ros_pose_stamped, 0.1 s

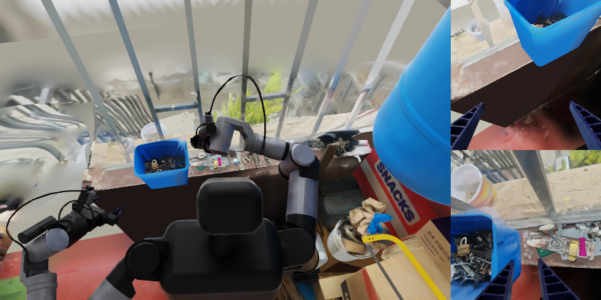R 484 72 202, 50 33 -80, 13 -94 -31, 30. L 242 421 192, 75 -29 -59, -38 -92 -4, 103. Camera -182 -5 1155, 56 -2 -83, -4 -100 0
right_pose: {position: {x: 0.4844, y: 0.0722, z: 0.2024}, orientation: {x: -0.948, y: -0.021, z: -0.269, w: 0.169}}
right_gripper: {position: 0.0299}
left_pose: {position: {x: 0.2417, y: 0.4211, z: 0.1916}, orientation: {x: 0.873, y: -0.183, z: 0.445, w: 0.072}}
left_gripper: {position: 0.1034}

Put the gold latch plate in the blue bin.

right_pose: {position: {x: 0.4663, y: 0.0372, z: 0.1475}, orientation: {x: -0.955, y: -0.005, z: -0.282, w: 0.087}}
right_gripper: {position: 0.0293}
